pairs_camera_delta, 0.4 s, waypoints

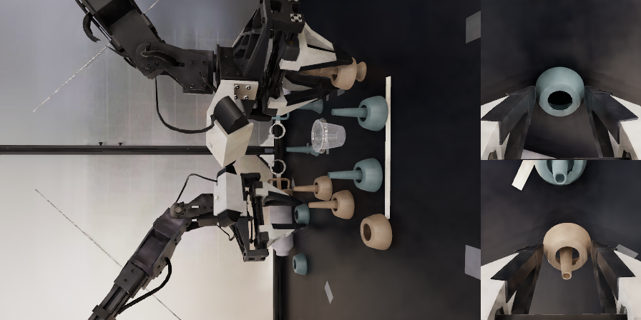R 112 -102 386, 99 2 14, -13 49 86, 36. L 103 98 589, 99 0 14, 7 87 -48, 36. Camera 198, -99 0 -14

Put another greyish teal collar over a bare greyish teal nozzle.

R: position x=+18 y=-4 z=+2 rotation rx=+0.3 ry=+0.3 rz=-1.4 grip=-11 | L: position x=+0 y=-1 z=+0 rotation rx=-0.1 ry=-0.1 rz=-0.1 grip=-10
